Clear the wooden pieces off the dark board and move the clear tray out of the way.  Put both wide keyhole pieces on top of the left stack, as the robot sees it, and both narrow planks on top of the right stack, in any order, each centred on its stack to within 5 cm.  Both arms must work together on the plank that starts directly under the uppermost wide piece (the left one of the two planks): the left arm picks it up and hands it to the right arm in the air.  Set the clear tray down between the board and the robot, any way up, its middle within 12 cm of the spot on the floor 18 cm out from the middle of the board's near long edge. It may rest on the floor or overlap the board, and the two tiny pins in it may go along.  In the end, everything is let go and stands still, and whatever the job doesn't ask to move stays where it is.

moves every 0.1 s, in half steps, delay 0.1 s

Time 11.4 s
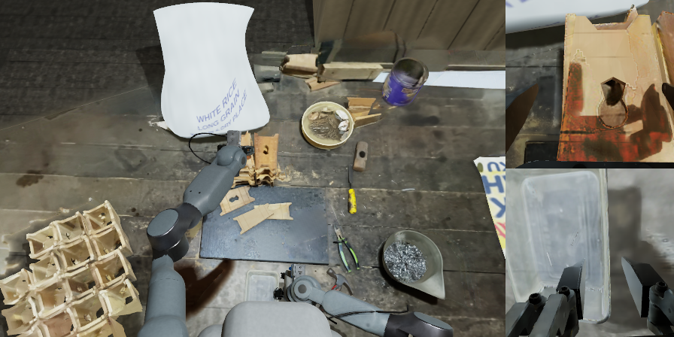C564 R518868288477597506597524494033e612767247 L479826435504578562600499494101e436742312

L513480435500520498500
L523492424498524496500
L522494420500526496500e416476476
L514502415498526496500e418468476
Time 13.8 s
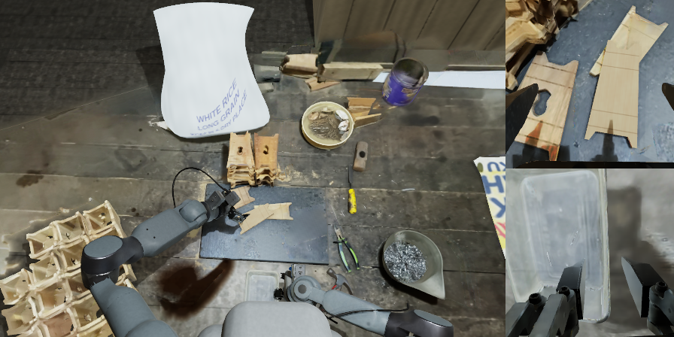C564 R518868288477597505597523494033e612766249 L485848377556574537558497418101e397738294

L494542472496508500500
L496534476496508500500
L498532476496508498500e508516495
L495524482e504514494
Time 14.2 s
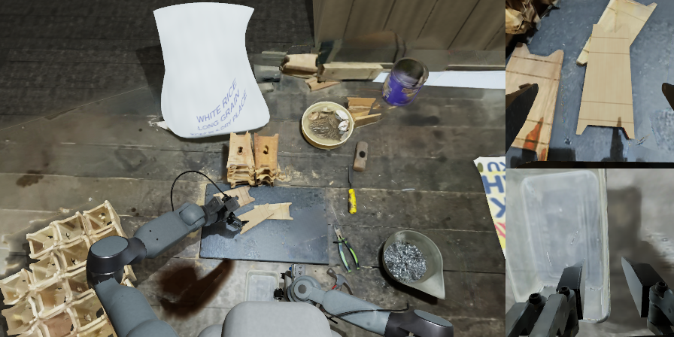C564 R518868288477597505597523494033e612766249 L485854373559574532551497414101e399740295

L497522484498502498496
L501518484
L499522482496504498500
L499518484
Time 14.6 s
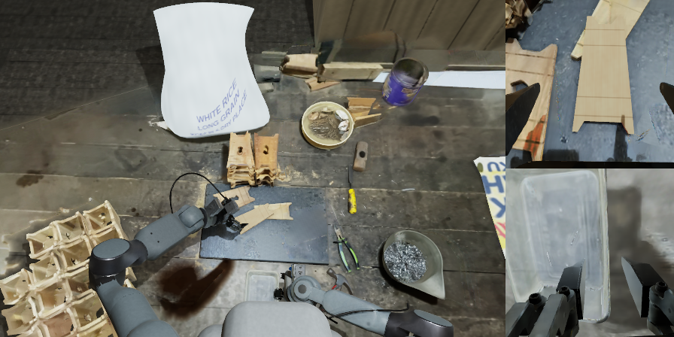C564 R518868288477597505597523494033e612766249 L485857371561573531548497412098e399742294

L497516488
L499518484498502500500
L499522480498504500500
L499520482496504498500
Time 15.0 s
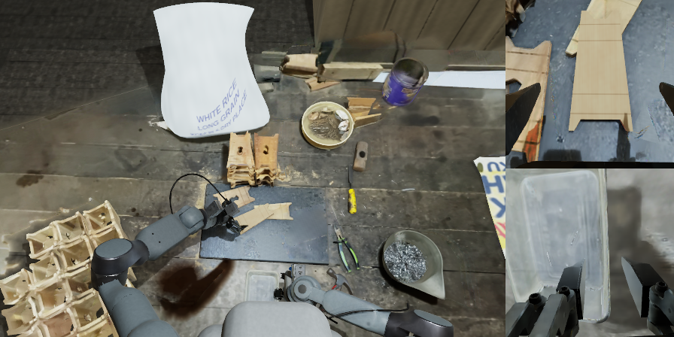C564 R518868288477597505597523494033e612766249 L485859370561573529546497411098e400743294

L497516486
L497510492
L499506490
L499506490
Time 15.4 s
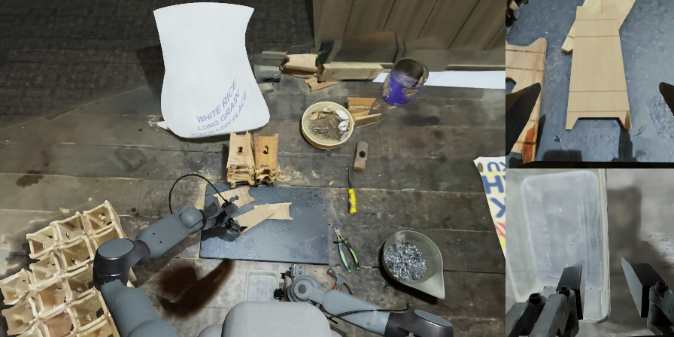C564 R518868288477597505597523494033e612766249 L485861369562573528544497410098e401744294

L499506490
L500502494
hold
hold
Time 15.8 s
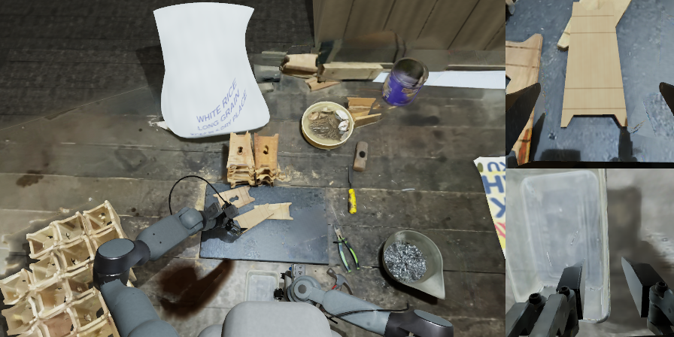C564 R518868288477597505597523494033e612766249 L485862368562574527544495411098e401744294

hold
R501482514504488502500
R500462528510478505500
R499450544517472507509 L510520505502500498500
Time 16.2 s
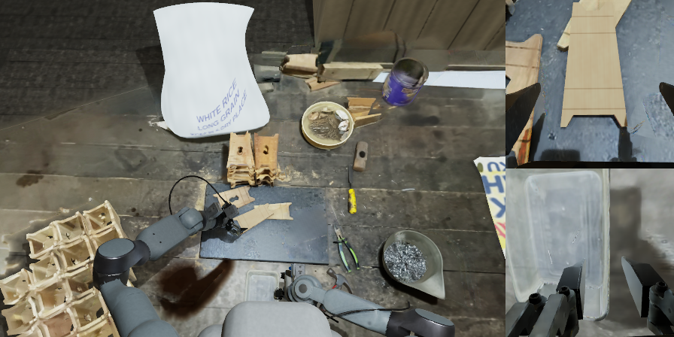C564 R518866289475597506597525499033e614764250 L485862368562573527544495411098e402744294

R499450542519468507509 L521540513
R499450546519468507511 L525560512502498496500
R499454546517468507507e527452542 L521564519502498494500
R500456552517468507509e524448550 L505558512
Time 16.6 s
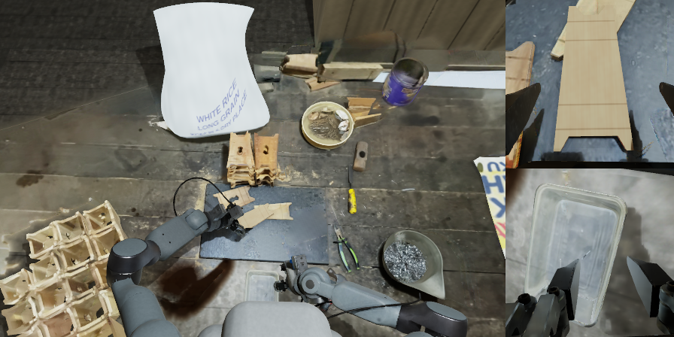C564 R518857298468594512593528524044e619758254 L491869370565570528543495410098e409750296

R504460556518468505506 L493546511
R502464556519468507508 L489530509
R500466554517468507506e515450545 L494524502
R506470562516470505509e512446551 L496512502500498502460
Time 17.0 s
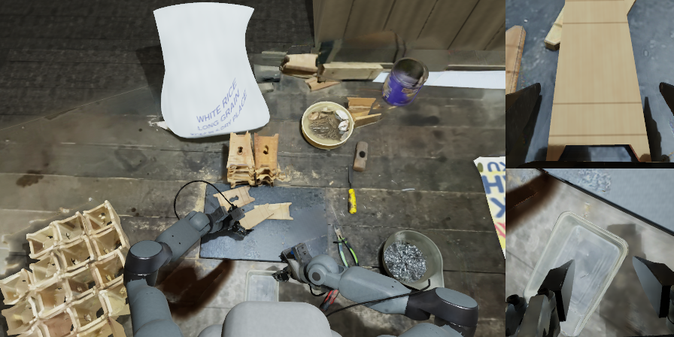C564 R518848308459590515582529549054e623748262 L491877371565570528544495410098e417756296

R509472570518468505506 L498506500500498500460
R509478570516468505508 L500502500500500500460
R511482569516470505506 L500502500500500500477
R508488560514478503506e495460544 L500500500500500500476
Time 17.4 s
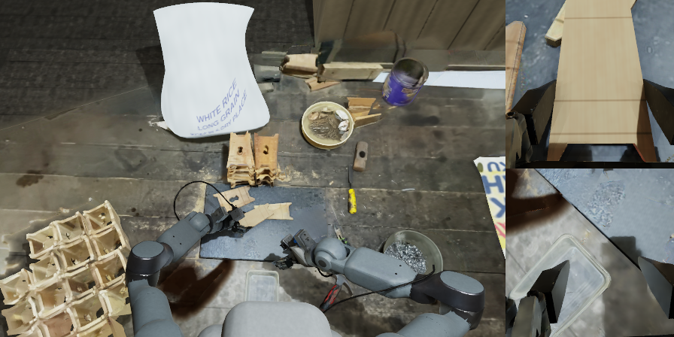C564 R519843321451586515566525571063e624740271 L491878371565570528544495410072e418756296

R505492546510484501500e493462543 L500500500500500500476
R505494538508484501505 L500474500
R505494540508484503500 L502448498
R503496540510486503505 L508428497502514502490
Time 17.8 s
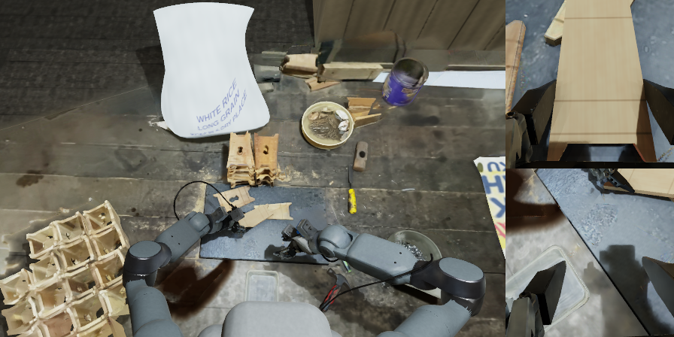C564 R519840330446583514555522581069e623734278 L490875371564571528545495411072e416755296

R503496542510486501500 L517426489502532504490e469458514
R503496538508484501500e486480531 L515428487502538506490e481458519
R503494542508484503500e486478531 L510430493502536506490
R507496542510484501505 L509432489501536508490
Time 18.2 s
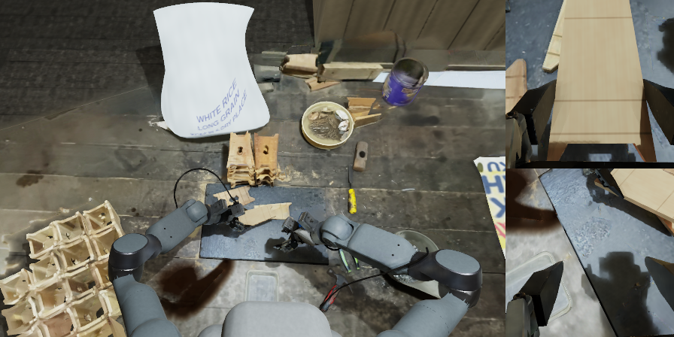C564 R519839338442581513544518588073e621731282 L492862368566573515525497403072e409746299

R507498540510486501505 L507434487501536508490
R503496540508486501506 L507434487503538508490
R503496540508486501500 L505434488503538508490
R503494542510484503500 L508458493502522504490
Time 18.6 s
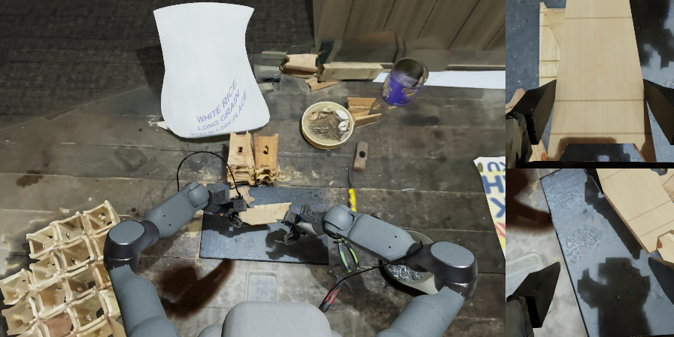C564 R519838345439579511533513593078e618729287 L493849365563577497498498400072e409737304

R505496540508484503500 L506484502502506500490
R505496542508486501505 L500502496
R505494542510486501505
R505496536508488501505
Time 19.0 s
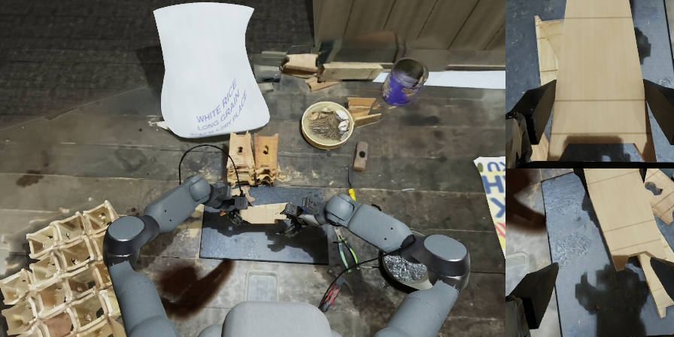C564 R520836352436576508522508597082e615728291 L494845365563578494492499400072e410733306

R504498532506490502500
R502498526506490502500
R504498524506492502500
R503500520504494500500
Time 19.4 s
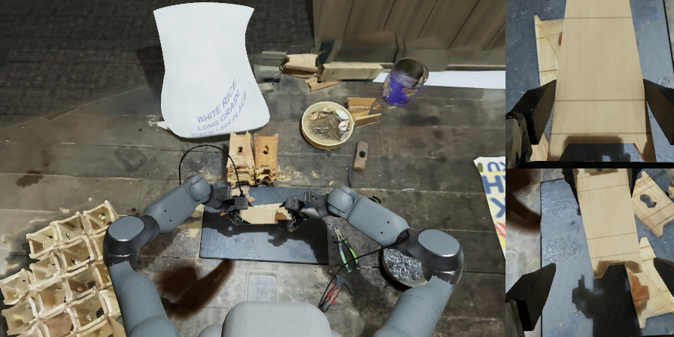C564 R520835358434575507513503599085e612728293 L494845365562578494492499400072e410733306

R503500518504496500500
R499498518504494502500e490510505
R501498516504494502500
R499498514
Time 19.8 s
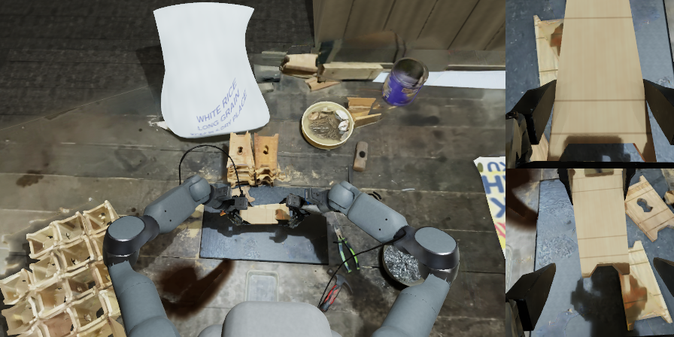C564 R520834361433574506509501600085e610729295 L494845365562578494492499400072e410733306

R498502506
R496502502
hold
hold
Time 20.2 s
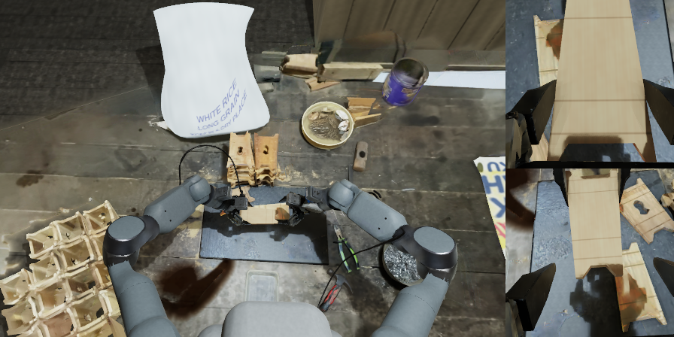C564 R520834362433574506508500600085e609730295 L494845365562578494492499400072e410733306

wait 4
R486516499498498500500
R472532498
R478524496
R486522499498500498500
R486524501
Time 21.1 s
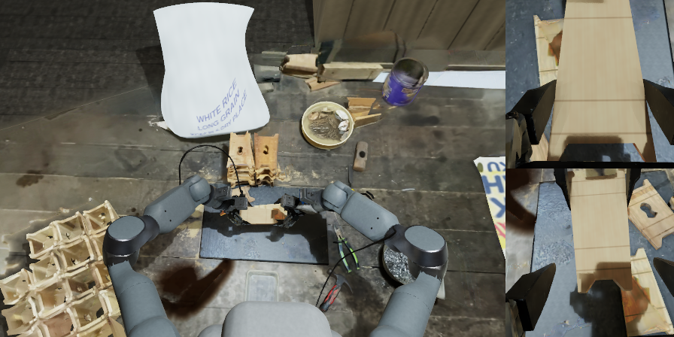C564 R516838362432573504507501600085e605733297 L493845365562578494492499400072e410733306

R480528495
R490522497
R492518501
R492514503
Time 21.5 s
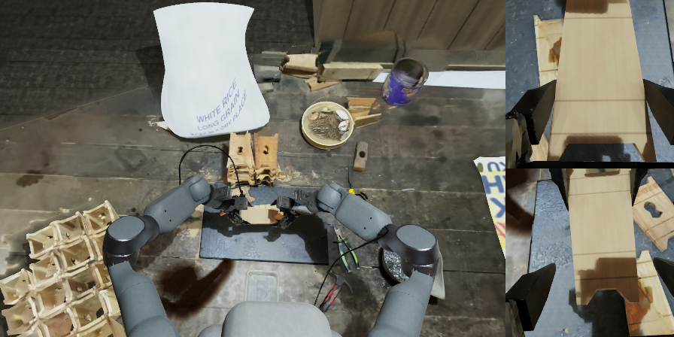C564 R512842362433574504507502600085e601735298 L493845365562578494492499400072e410733306

R492514499
R494514498
R494514498
R494514500
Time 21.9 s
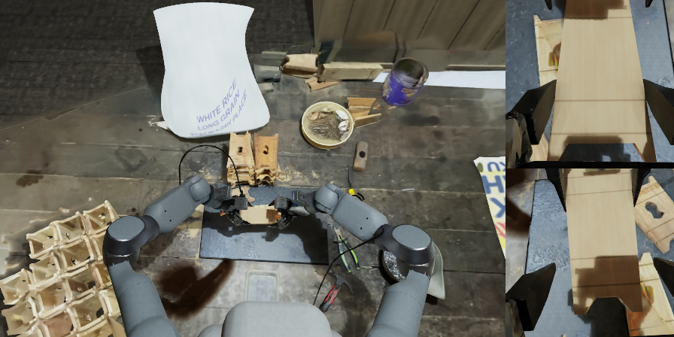C564 R510845362433574504507502600085e599737299 L493845365562578494492499400072e410733306

R498510500
R502506500498500498460
R502502500498500498460
R502500500500500500470
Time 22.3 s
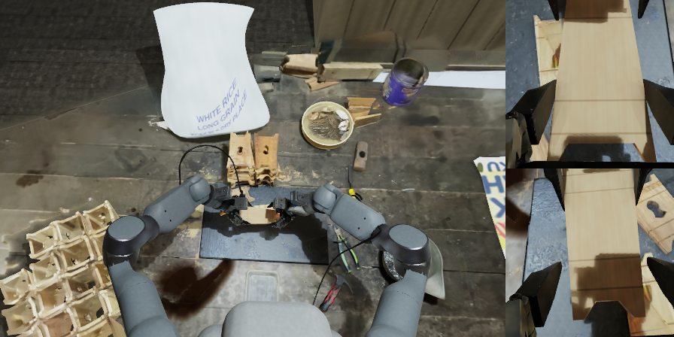C564 R509846362433574503507502600068e598738299 L493845365562578494492499400072e410733306

R502498500500500500485
R502498500500500500485
R500498500500500500485
R500498500
R500500500
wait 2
L500500500500500500524
L500500500500500500524
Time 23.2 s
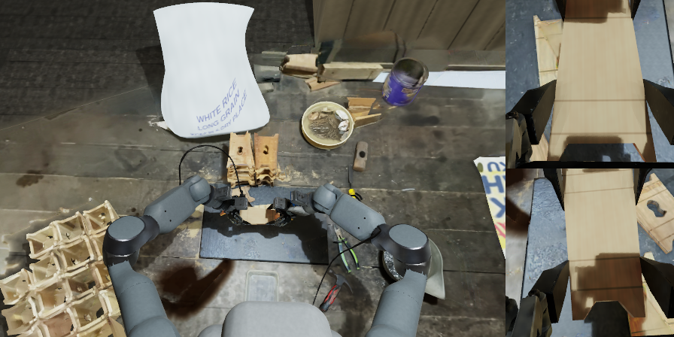C564 R509846362433574503507502600061e598737299 L494845365563578494492499400073e410733306

L500500500500500500520
L500500500500500500506
hold
hold
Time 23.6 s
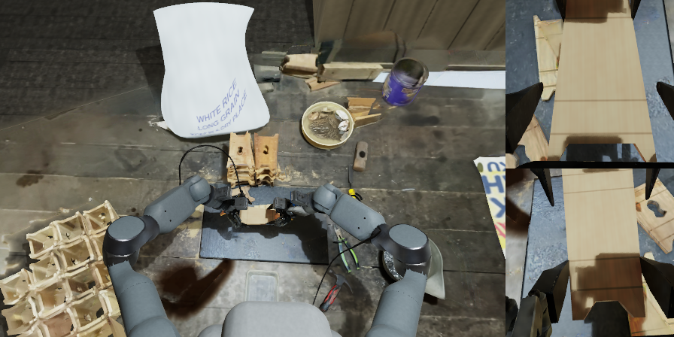C564 R509846362433574503507502600061e598737299 L494845365563578494492499400094e409733306

L484478501
L466458502
R501480516500514500490 L451458519504490502492
R500462532500528500490 L452472529506482504492
R497444540502534500490 L458500533508472503482
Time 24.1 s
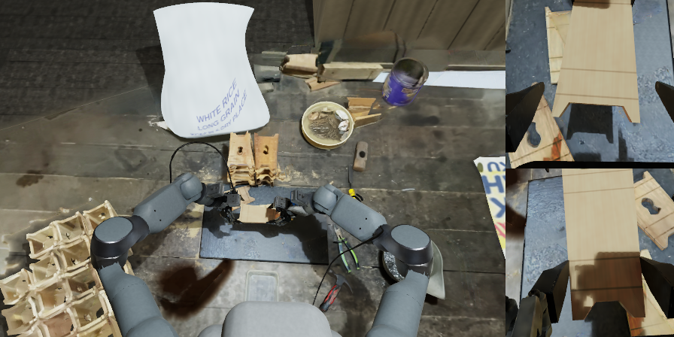C564 R510844364434575508515503599061e600737298 L485840368561579499498500400090e403730303

R491440541502534502490 L467520540510466503486
R489436541502534502490 L470534534510466503479
R493438543502536500490 L470536536510466503485
R492458525502520502490 L485520517506480502491e491522481
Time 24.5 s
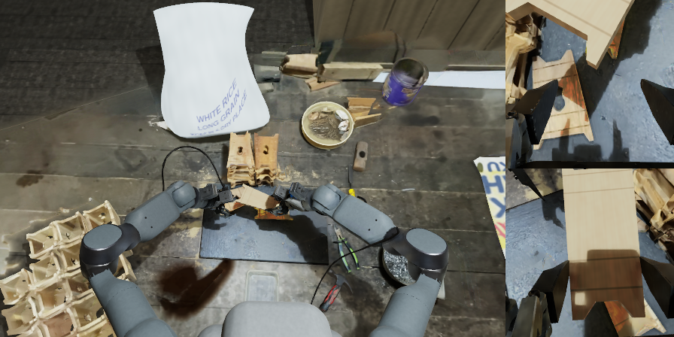C564 R510834373439575526541502591061e606734295 L476844377556580521522509403068e398730299

R490460527500520502490 L493512509504488500491e495520484
R499454544500532500490 L491510519504484500493
R494460530502520502490 L493510511502490502495
R494470526500520502490 L493510511502490502493
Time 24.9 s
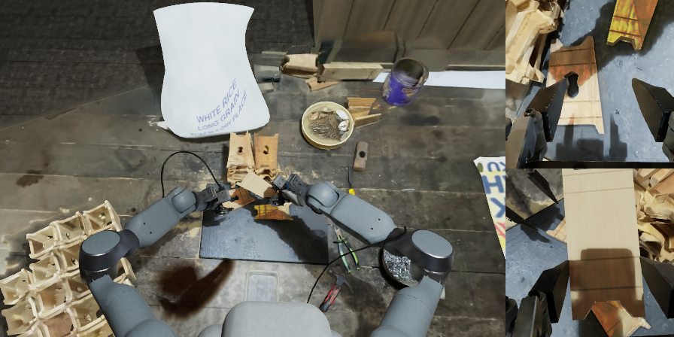C564 R509825380445575537557501582061e607734294 L473847381552580530533513407057e396734296

R503472542500534498490 L489514519506484502493
R496462550502538500490 L487520519506482502489
R487466545500534502490 L487520515504482502492
R493480547500536500490e469506520 L487516521504482502489
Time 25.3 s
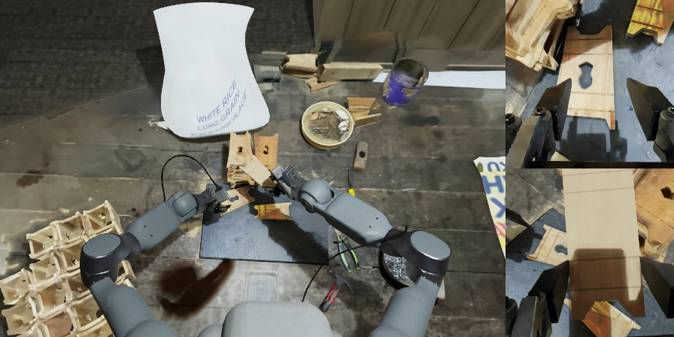C564 R510819388456575549575500567061e605736295 L469850385546580539544517412047e396736295

R496486550502538500490e462502525 L487518521506482502493
R502494552502536498490 L485518521506482502489
R504500552500536500490 L485520519504482502492
R502510556500538500490 L486518523504482502489
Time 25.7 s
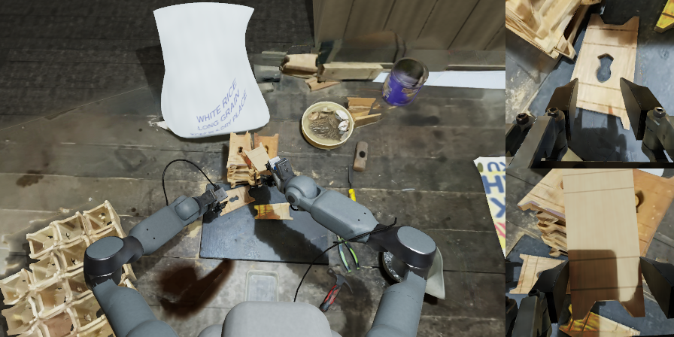C564 R509817398471575560590500544061e597739299 L465854389539579548555522419035e398740294

R502518558500538500490e430516527 L486520523506482502492
R503520548500530500490e440506524 L481520521506482502489
R511514541502522496490 L483520519504482502492
R511512537500522498490 L484518523504482502489
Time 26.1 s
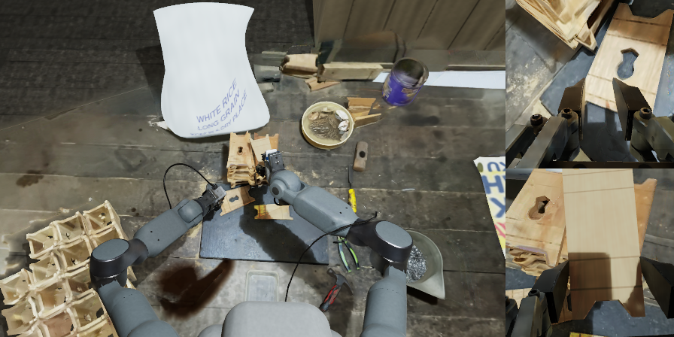C564 R508820408485574565598500522061e585742303 L462858394530577556565526428022e400744293

R504512534500520500490 L484518523506482502493e520532493
R505526536500522500490 L483518519506484502492e517530491
R509544537498526500490 L487518513504486502495
R506548524498518500490 L489514515502486502495
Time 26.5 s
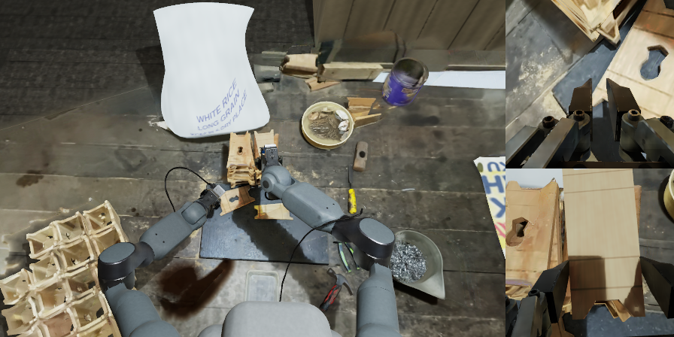C564 R508823416495574567600500507061e574744306 L458861398522575562572530438011e404749292

R511546511500508498490 L489512517502486502500
R512536503 L489512517504488500493
R506528498 L489514515504488500495
R502514498498500500518 L492510507502492502500
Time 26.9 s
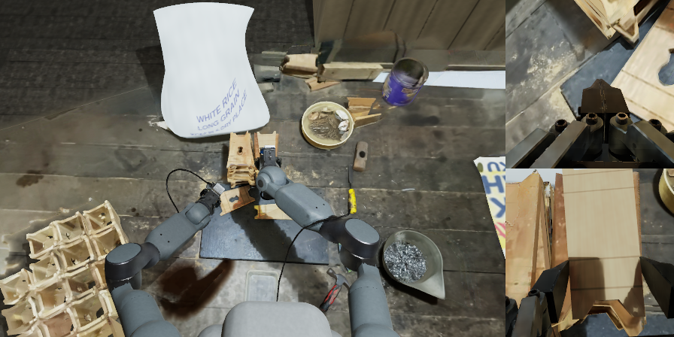C564 R509830418499574567600500502061e567746306 L455864402515574566577533445000e407752292

R500508498498500500518
R498504498500500500515
L504500502
R498502498e502492506 L504500502
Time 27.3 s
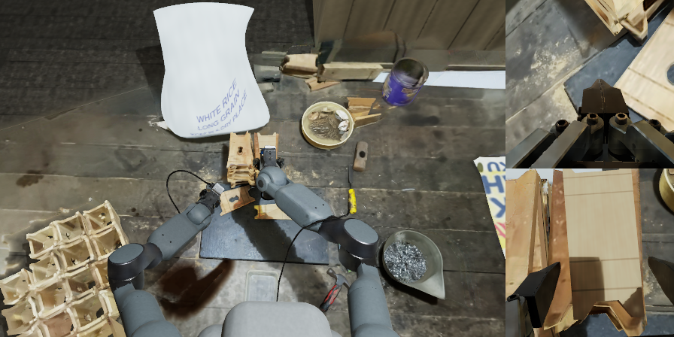C564 R509831419499574567600500501078e566746306 L454864402513574566578534447000e408753292

R498502496e502490506
R500484502
R500474500
R502478502
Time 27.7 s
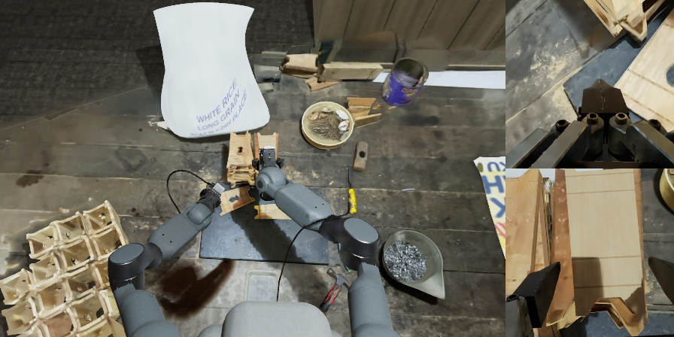C564 R509830418499574567600499502078e567745306 L455864402513574566578534447000e409753292

R500482500
R500484498
R500482500
R500482502
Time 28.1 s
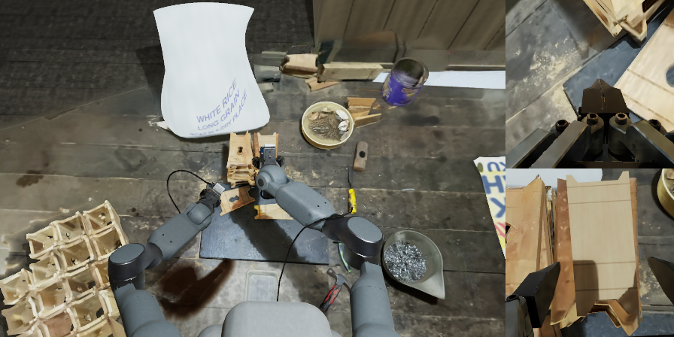C564 R509826418499574567600499502078e569744307 L455864402513574566578533447000e409753292

R502484500
R502484500
R500486500
R500492500
